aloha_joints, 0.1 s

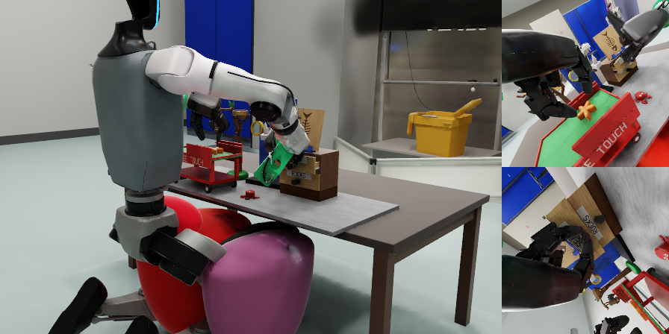R joints -57 -48 93 25 -59 4 -50, 377 -107 106, 77 5 -63, -6 100 0, 14, tips 6 76 130, 3 99 124, -42 41 60. L joints -48 78 -70 -23 29 5 4, 290 128 161, 32 12 -94, -41 91 -2, 38, tips 3 -62 131, -1 -109 127, -42 -40 59. Camera -521 -933 352, 66 72 -20, 74 -67 0
[-0.842, 1.365, -1.225, -0.406, 0.506, 0.082, 0.074, 0.41, 0.003, -0.062, 0.131, -0.001, -0.109, 0.127, -0.042, -0.040, 0.059, -0.993, -0.844, 1.615, 0.432, -1.024, 0.073, -0.881, 0.15, 0.006, 0.076, 0.130, 0.003, 0.099, 0.124, -0.042, 0.041, 0.060]

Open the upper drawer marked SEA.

[-0.842, 1.365, -1.225, -0.406, 0.506, 0.082, 0.074, 0.47, 0.003, -0.062, 0.131, -0.001, -0.109, 0.127, -0.042, -0.040, 0.059, -0.951, -0.956, 1.624, 0.215, -1.060, 0.154, -0.808, 0.00, 0.006, 0.076, 0.130, 0.003, 0.099, 0.124, -0.042, 0.041, 0.060]
